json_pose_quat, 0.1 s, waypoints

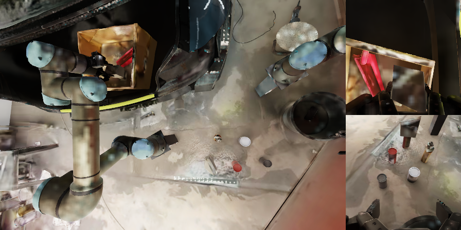R -449 -419 499, 12 58 -81, 99 -7 10, 87. L 406 355 848, 17 -14 -98, -89 41 -21, 47. Camera -86 63 1444, 21 19 -96, -47 -84 -27
{"right": {"position": [-0.449, -0.419, 0.499], "rotation": [0.174, -0.686, -0.658, -0.257], "gripper": 0.087}, "left": {"position": [0.406, 0.355, 0.848], "rotation": [0.033, -0.533, 0.839, -0.104], "gripper": 0.047}}

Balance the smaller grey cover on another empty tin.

{"right": {"position": [-0.449, -0.420, 0.498], "rotation": [0.177, -0.683, -0.660, -0.258], "gripper": 0.088}, "left": {"position": [0.326, 0.315, 0.873], "rotation": [0.007, -0.444, 0.892, -0.090], "gripper": 0.007}}
